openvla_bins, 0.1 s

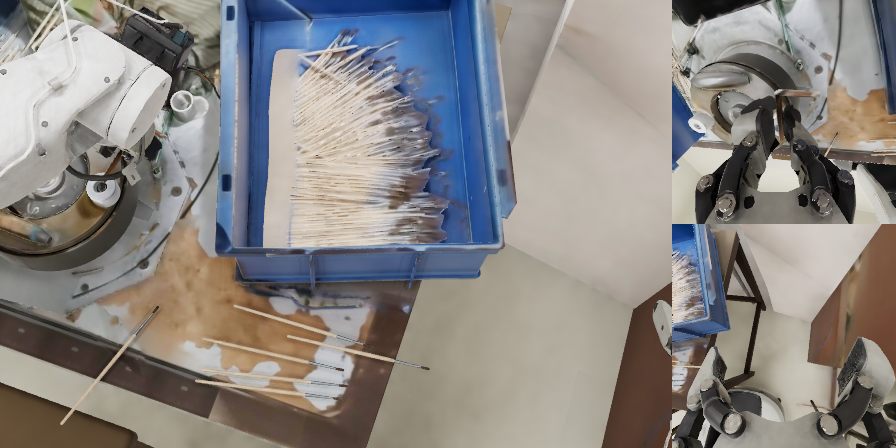R 346 81 734, 16 -53 83, 98 17 -7, 120. L -241 -95 962, -15 10 98, 86 51 8, 5. Camera 1008, 0 -34 -94

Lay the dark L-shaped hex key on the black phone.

128 128 128 128 128 128 255 124 120 128 131 129 134 0
